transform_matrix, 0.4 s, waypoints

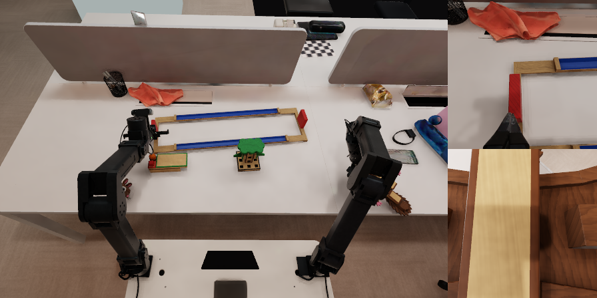R 325 -533 66, -36 -47 -81, -73 68 -7, 31. L 503 330 117, 81 8 -59, 11 -99 1, 0. Camera -93 41 915, 53 -2 -85, 0 -100 2
right matrix: -0.585 -0.728 -0.359 0.325 -0.560 0.682 -0.471 -0.533 0.587 -0.074 -0.806 0.066; gripper: 0.031
left matrix: 0.584 0.107 0.805 0.503 0.067 -0.994 0.083 0.330 0.809 0.005 -0.587 0.117; gripper: 0.000

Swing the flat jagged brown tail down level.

right matrix: -0.525 -0.685 -0.506 0.291 -0.496 0.729 -0.472 -0.546 0.692 0.003 -0.722 0.054; gripper: 0.000
left matrix: 0.583 0.107 0.805 0.504 0.067 -0.994 0.084 0.331 0.810 0.005 -0.587 0.117
